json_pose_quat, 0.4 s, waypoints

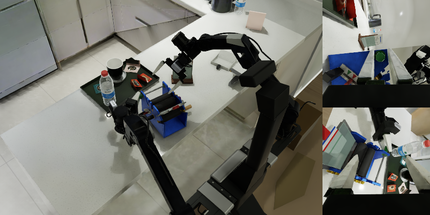R 462 -13 218, 19 80 -57, 84 17 52, 98. L 537 72 124, 47 -88 5, -6 2 100, 28. Camera -235 649 1148, 48 -45 -75, -69 -73 0
{"right": {"position": [0.462, -0.013, 0.218], "rotation": [0.145, -0.471, -0.752, -0.438], "gripper": 0.098}, "left": {"position": [0.537, 0.072, 0.124], "rotation": [0.698, 0.674, 0.151, 0.190], "gripper": 0.028}}

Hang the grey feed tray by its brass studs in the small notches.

{"right": {"position": [0.462, -0.013, 0.217], "gripper": 0.099}, "left": {"position": [0.542, 0.094, 0.123], "rotation": [0.696, 0.674, 0.156, 0.190]}}
